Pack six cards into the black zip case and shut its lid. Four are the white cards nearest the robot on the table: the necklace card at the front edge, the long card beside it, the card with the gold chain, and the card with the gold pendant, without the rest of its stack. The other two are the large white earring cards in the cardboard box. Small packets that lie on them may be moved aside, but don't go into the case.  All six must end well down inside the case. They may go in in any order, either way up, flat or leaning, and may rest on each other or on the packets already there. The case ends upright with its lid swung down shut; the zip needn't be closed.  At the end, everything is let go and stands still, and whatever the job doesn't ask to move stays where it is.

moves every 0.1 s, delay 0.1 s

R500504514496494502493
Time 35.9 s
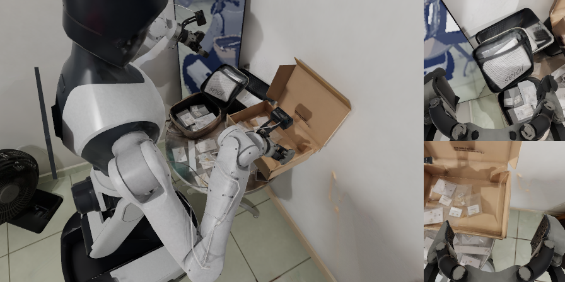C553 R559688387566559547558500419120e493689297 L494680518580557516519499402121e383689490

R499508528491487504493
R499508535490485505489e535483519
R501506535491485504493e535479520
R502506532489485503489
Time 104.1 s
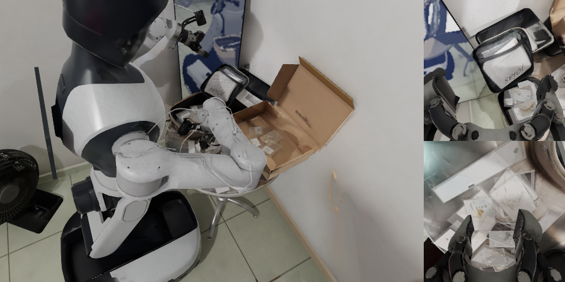C553 R490747426483598507534499594064e522662349 L494680518580557516519499402120e383689490

R506512484498496499500
R504510487499497499500
R502508490500497500500
R499507491e503490501
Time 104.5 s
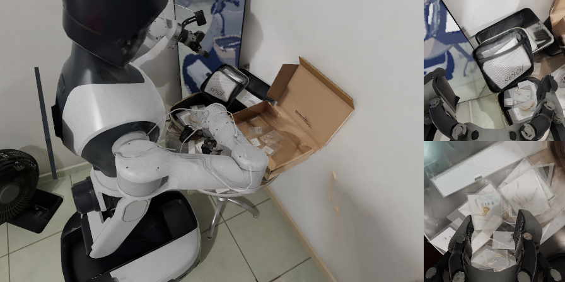C553 R493751421484599506529499596064e523660347 L494680518580557516519499402120e383689490

R500506493499498500500e503486504
R503505493499497498500
R501504494
R499505494499498500500
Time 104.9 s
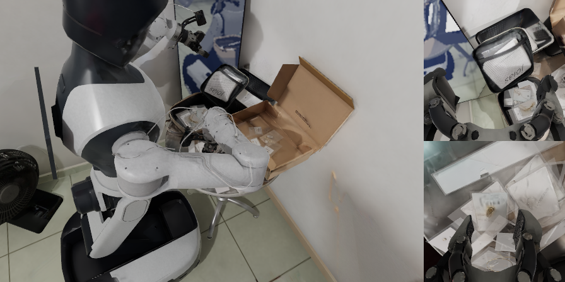C553 R493753419485599505527499596064e524657347 L494680518580557516519499402120e383689490

R500505494e502487505
R499503497e502487506
R502500498
hold
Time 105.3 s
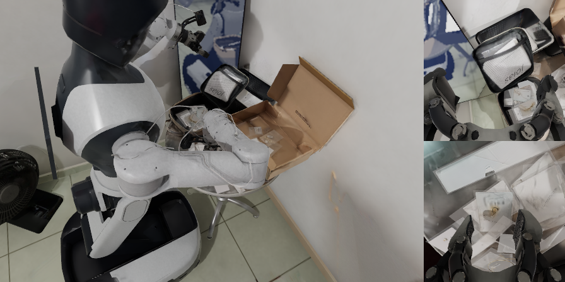C553 R494754417485599504526500597064e524655348 L494680518580557516519499402120e383689490

hold
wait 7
R498502501
R497504502500499501500
R497506502
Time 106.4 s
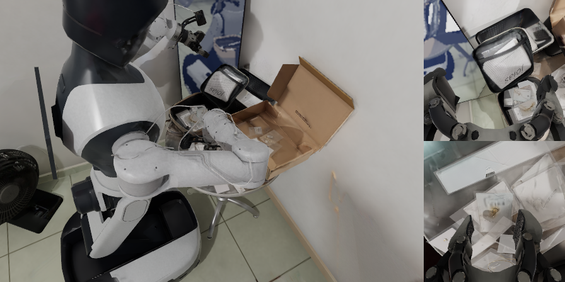C553 R493755418484599504525500597064e524655349 L494680518580557516519499402120e383689490

R498506501e499493510
R498505500e500489510
R502504499
R503504500
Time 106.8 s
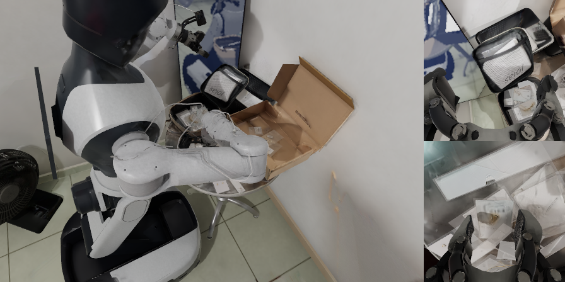C553 R492757418483599504525500597064e524653352 L494680518580557516519499402120e383689490

R502504500
R501505500e499494507
R500505500e499492508
R502504499
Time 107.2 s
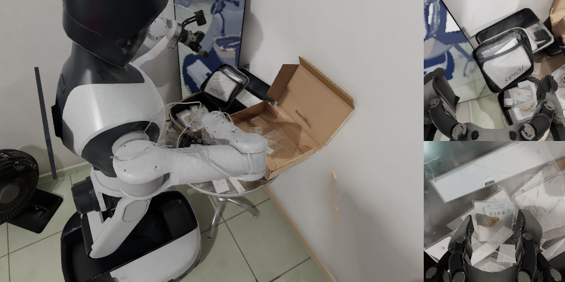C553 R491758418483599504525500597064e523653353 L494680518580557516519499402120e383689490

R503504499
R500500500
hold
hold
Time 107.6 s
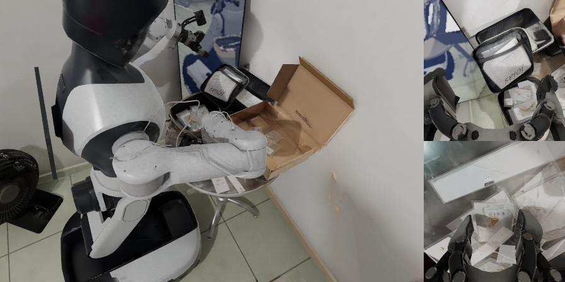C553 R491758418484599504525500597064e523652354 L494680518580557516519499402120e383689490

hold
R501501500500500500475
R501501500500500500475
R501501500500500500482
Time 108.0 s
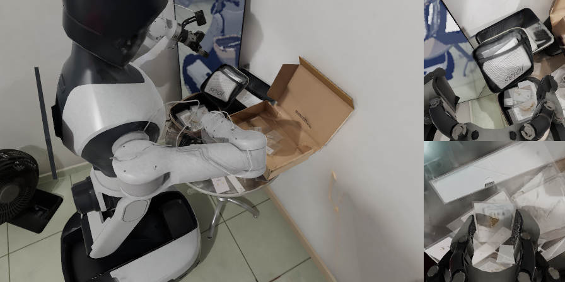C553 R491758418483599504525500597053e523651354 L494680518580557516519499402120e383689490

R501501499500500500486
R501501499500500500486
R501501499500500500486
R501495499
R501489499
R501475500
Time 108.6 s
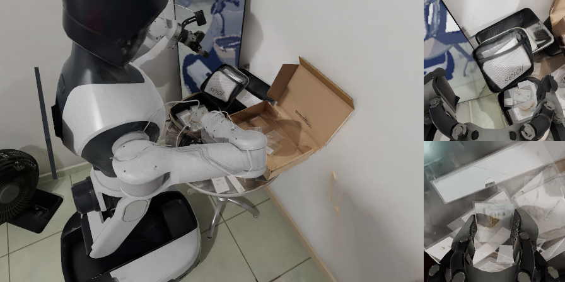C553 R491757418483599504525501597053e524649353 L494680518580557516519499402120e383689490

R502463501
R503473503e502478498
R503490503e500488501
hold
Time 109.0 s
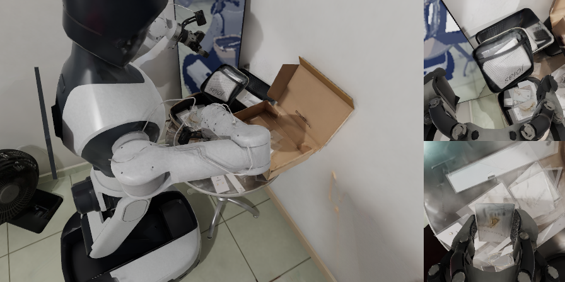C553 R492748418484599504525500597053e524644352 L494680518580557516519499402120e383689490

hold
hold
hold
hold
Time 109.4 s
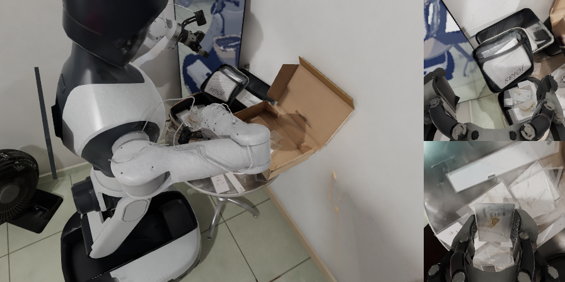C553 R491748418483599504525500597053e524642354 L494680518580557516519499402120e383689490

R498486520501507502490
R497474539503515504490
R499472546504515502490
R500479538503512502490
R499482535502511502490
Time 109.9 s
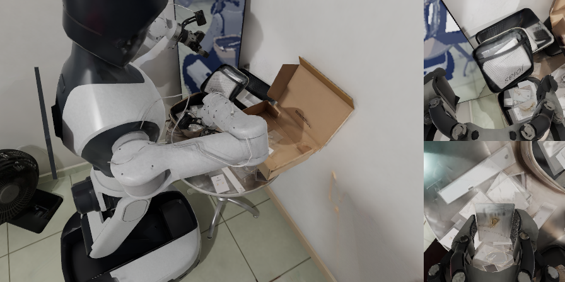C553 R489739432479597510543500590053e522640359 L494680518580557516519499402120e383689490

R501488522502507501490
R499492524502506501490
R499495531501508502490
R497494538502509502490
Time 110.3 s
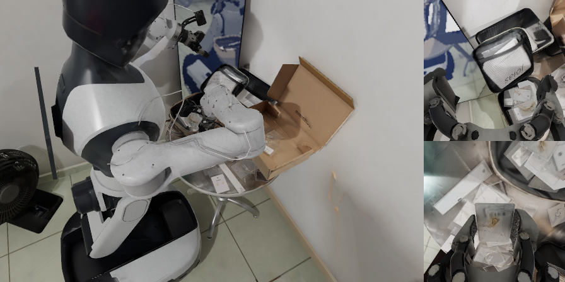C553 R489735443478597515554499584053e520640364 L494680518580557516519499402120e383689490

R498496524502506501490
R498498524501506501490e494512512
R498499531501509502490e490515517
R495499539502510503490
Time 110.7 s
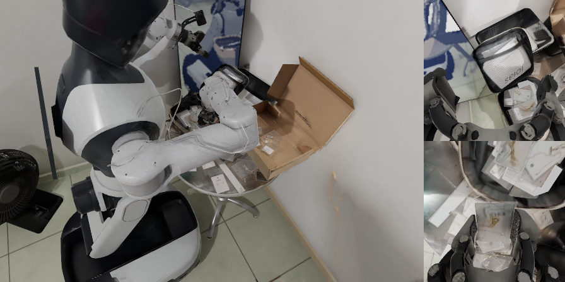C553 R488734455478596519563499578053e517643371 L494680518580557516519499402120e383689490

R497500524501506502490
R498499524501506502490
R498499531502508502490
R496498538502509502490
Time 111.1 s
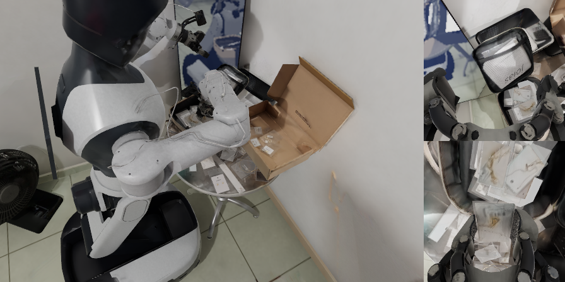C553 R488734466478595523570499571053e512647378 L494680518580557516519499402120e383689490

R497500523501506501490
R498503523501507502490e486516513
R498505530501510503490e480521517
R495506535502510503490
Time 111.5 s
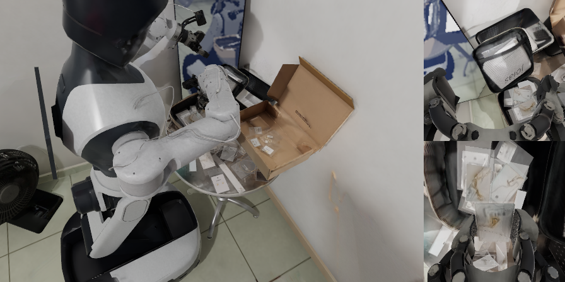C553 R487734478478594527578500562053e505652385 L494680518580557516519499402120e383689490

R496519522501506502490
R498531511
R500537504
R499530502
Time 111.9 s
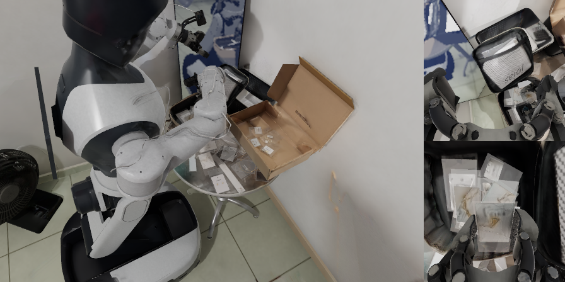C553 R486744485478593530581500558053e496659391 L494680518580557516519499402120e383689490

R499524499
R500513498500500500514e494512500
R500505499500499500511e498508498
R498500500500500501509
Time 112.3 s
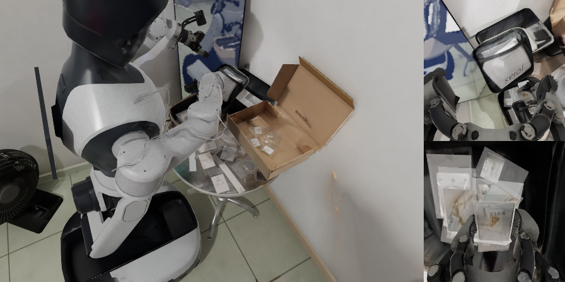C553 R486750485478593529581500559063e491663393 L494680518580557516519499402120e383689490

hold
hold
hold
R500486499
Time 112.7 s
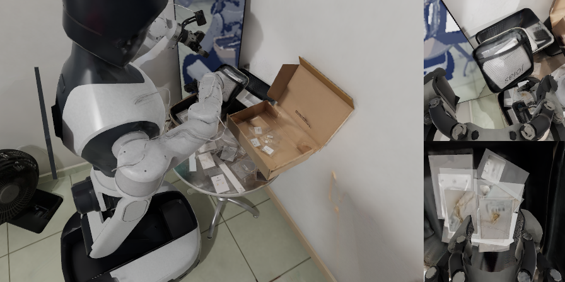C553 R485750485478593529581500559064e493663392 L494680518580557516519499402120e383689490

R501471499
R502461501
R502460501
R501475501
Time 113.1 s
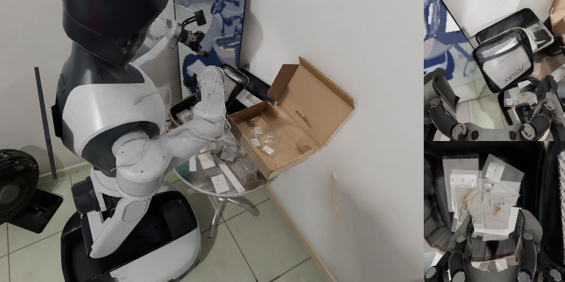C553 R485737484478593529581501558064e497659390 L494680518580557516519499402120e383689490

R502491502e502501498
R502500500e500505499
hold
hold
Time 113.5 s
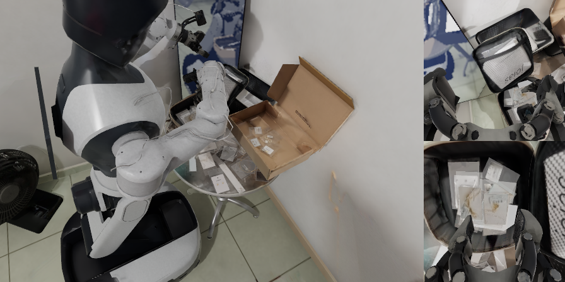C553 R486735485479593529581500559064e499658388 L494680518580557516519499402120e383689490

hold
R498501485499504500493
R495501470497507499493
R493501463496507499495
R491500464497507499491
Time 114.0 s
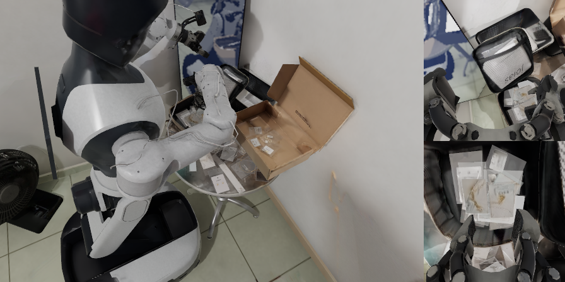C553 R484736475482594528586501551058e506659382 L494680518580557516519499402120e383689490

R492500464497508499492
R492501463497508499495
R492502463497508499491e514508474
R492503462496508499492e512509476
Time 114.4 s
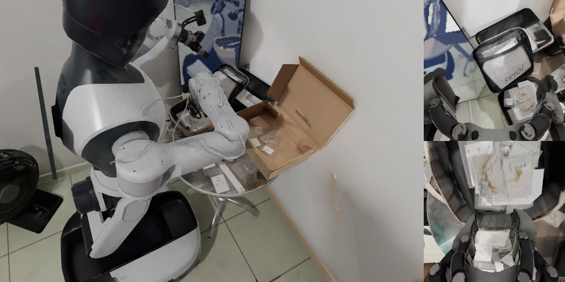C553 R482736460488596525592501539047e513660372 L494680518580557516519499402120e383689490

R491503464497508500495
R491506466497507499494
R493511465496507498494
R492513464496507499500
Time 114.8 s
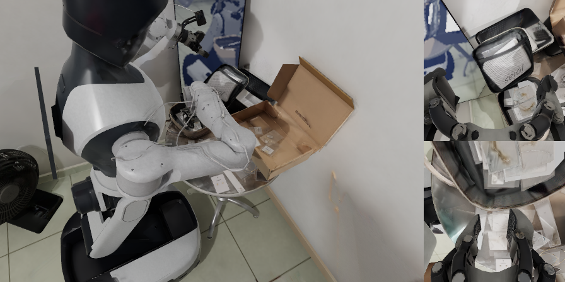C553 R479738447492597522596501528038e517663363 L494680518580557516519499402120e383689490

R493517466497507499500
R494521468497507499500
R493521472497505500500
R495514482499503500500
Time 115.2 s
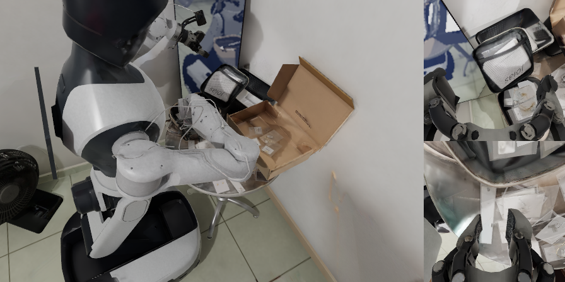C553 R477745434495598518598501518037e519665358 L494680518580557516519499402120e383689490

R496512486499503499500
R497512487499503499500e501501496
R497513487499502500500e501501496
R498510489499502500500
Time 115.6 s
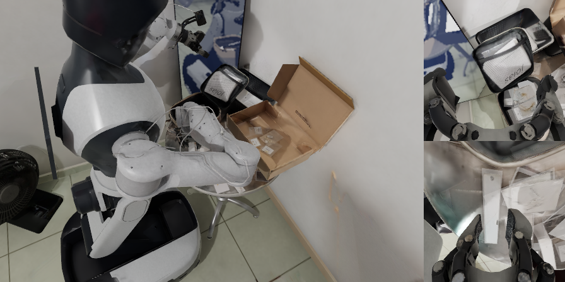C553 R476750429497598518599501514037e519667355 L494680518580557516519499402120e383689490

R499508491
R498506493499501500500
R499506494499502500500
R498505495
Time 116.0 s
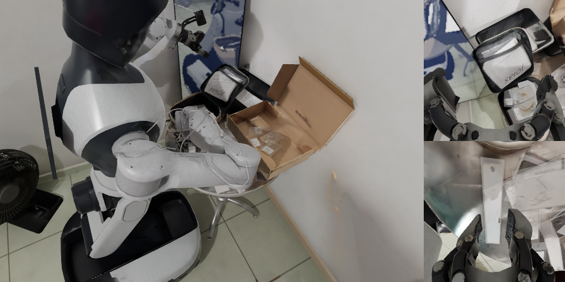C553 R476752426497599516599501511037e519668353 L494680518580557516519499402120e383689490

R498506494500501499500
R499505495
R499504496499501500500
R500502499
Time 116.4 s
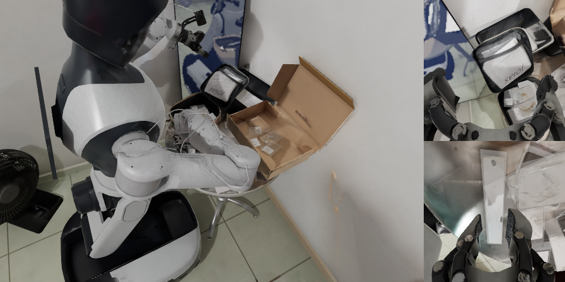C553 R475754424498599516599500510037e519669353 L494680518580557516519499402120e383689490

hold
hold
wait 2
R499502502
R498503505
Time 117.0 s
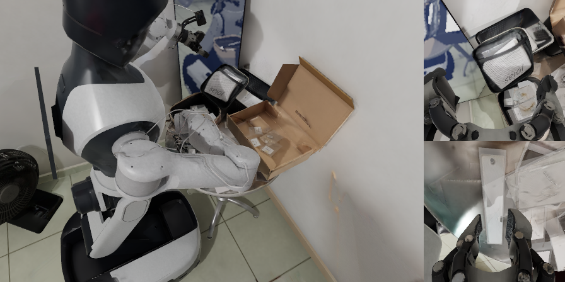C553 R475755424498599515600500509037e518669353 L494680518580557516519499402120e383689490

R498503506
R498503506
R499504506501499500500
R499504506
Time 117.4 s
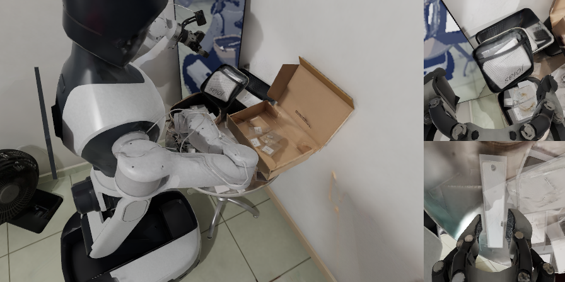C553 R475756426498599516600501510037e518670355 L494680518580557516519499402120e383689490

R499504503
R499504501
R500504500
R500504501
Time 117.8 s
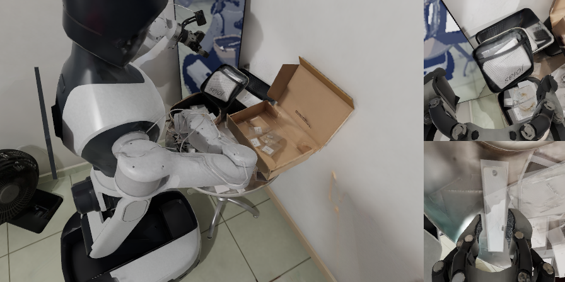C553 R475758427498599516600501510037e517671355 L494680518580557516519499402120e383689490

R500504501
R500504501
R500504500
R500505500
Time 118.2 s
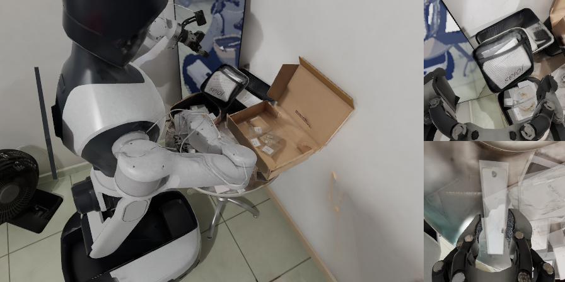C553 R475759427498599516600500510037e517671355 L494680518580557516519499402120e383689490

R500505500
R500500500
R500500500
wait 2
R500501500500500500477
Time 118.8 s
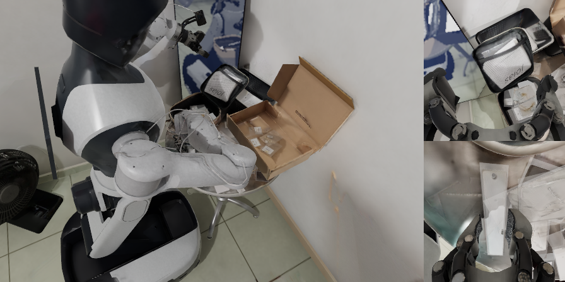C553 R475759428498599516599500510037e517671356 L494680518580557516519499402120e383689490

R500501500500500500477
R500501499500500500485
R499500499500500500488
R499500499500500500488
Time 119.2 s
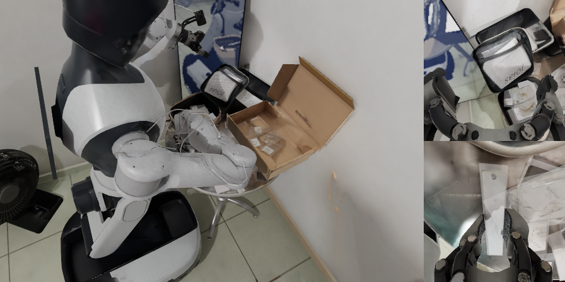C553 R475759428498599516600500510028e517671356 L494680518580557516519499402120e383689490

R500501499500500500488
R500495499
R500488499
R502474496
R503462494
R503473497
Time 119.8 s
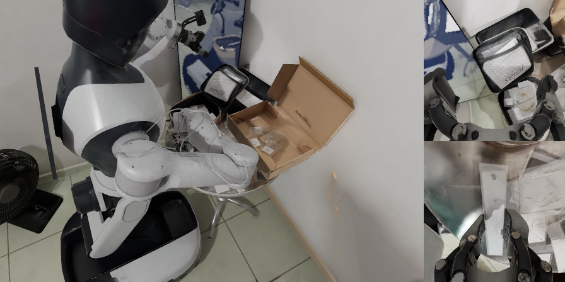C553 R474751425498599515599501510028e518668355 L494680518580557516519499402120e383689490

R503489501
R503498501
R502498501
R501498501
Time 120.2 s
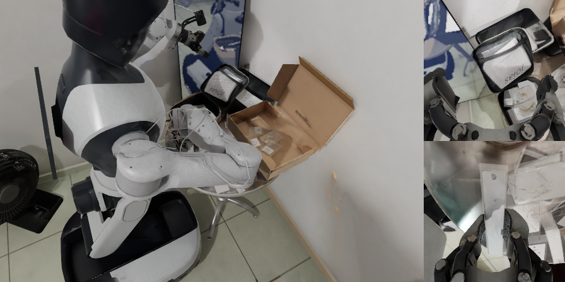C553 R475748425498599516599500510028e520666353 L494680518580557516519499402120e383689490

hold
hold
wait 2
R500479504502500500490
R500457507503500500490
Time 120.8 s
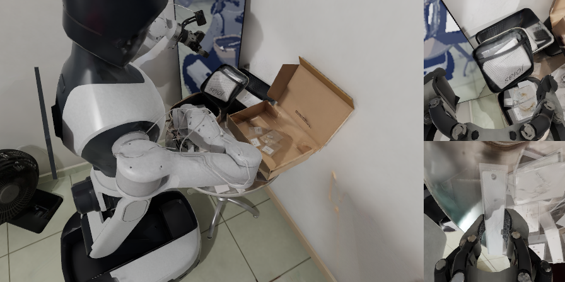C553 R475746425498599516600501510028e520665354 L494680518580557516519499402120e383689490

R502463522505500500490
R503481533504500500490
R502491536503499500490
R501494538
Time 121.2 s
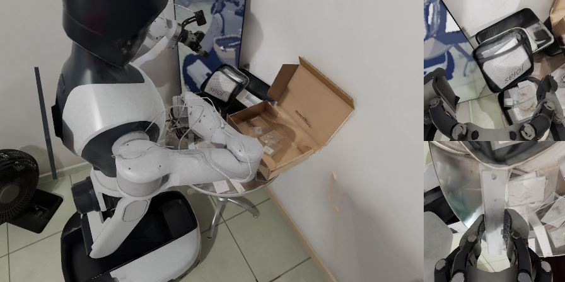C553 R476735436498598522600500510028e520661358 L494680518580557516519499402120e383689490

R501498538502500501490
R501499538503500501490e490496526
R500500523e494494516
R502500523
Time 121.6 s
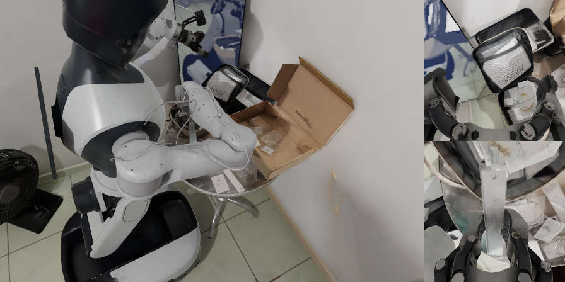C553 R476734449497597525600501510028e516660367 L494680518580557516519499402120e383689490

R502501530501500500490
R501500538502500500490
R499500524
R499500524502500500490
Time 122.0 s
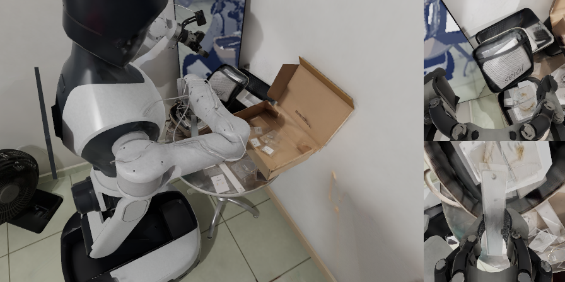C553 R477734460497596526600500510028e511660375 L494680518580557516519499402120e383689490

R500500531
R500499538503500500490
R499499524
R499502523
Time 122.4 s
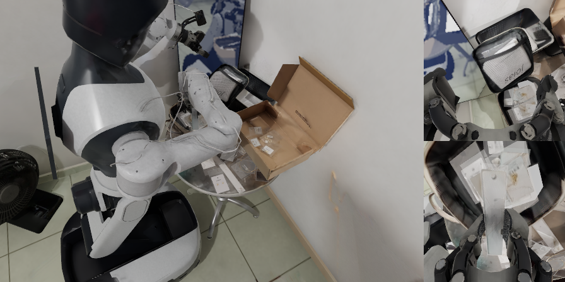C553 R478734471497596529600500510028e506660382 L494680518580557516519499402120e383689490

R500504531502499501490
R500505538503500501490
R500518526
R498530515
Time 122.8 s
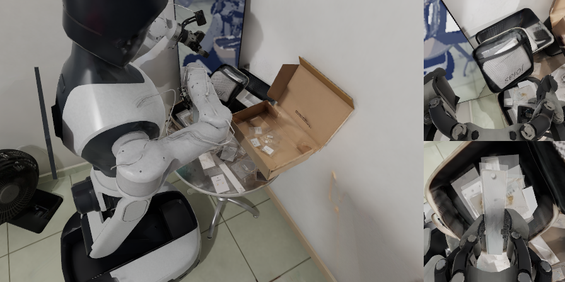C553 R478736483496595532600501510028e498662388 L494680518580557516519499402120e383689490

R499535506
R499528503e485519503
R498522501e488517500
R495512500500500501514
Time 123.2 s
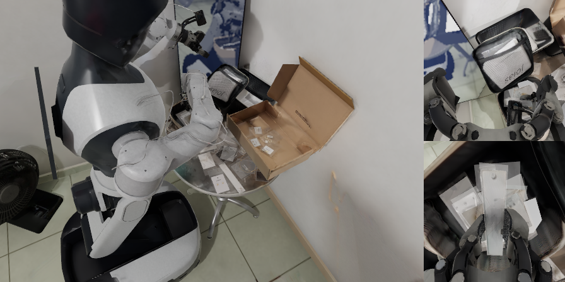C553 R479748485497595531600500510028e492667391 L494680518580557516519499402120e383689490

R496504500500499501513
R497500501501499500510
R498500501
hold
